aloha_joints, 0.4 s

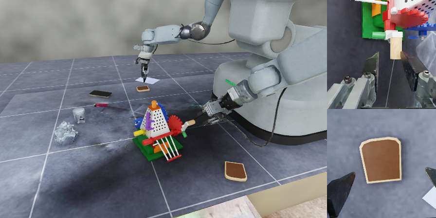R joints 130 -68 -104 55 -60 -41 -67, 345 -615 69, 17 -1 -99, -9 -100 0, 96. L joints 44 -25 55 -108 -111 -12 -9, 291 126 146, 47 -50 -73, 19 -75 63, 30. Camera 642 747 584, -28 -83 -48, -95 31 0
[0.770, -0.441, 0.956, -1.892, -1.936, -0.211, -0.160, 0.30, 2.269, -1.195, -1.822, 0.965, -1.049, -0.709, -1.168, 0.94]

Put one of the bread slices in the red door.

[0.766, -0.393, 0.914, -1.924, -2.264, -0.180, -0.421, 0.70, 2.269, -1.195, -1.822, 0.965, -1.049, -0.709, -1.168, 0.95]
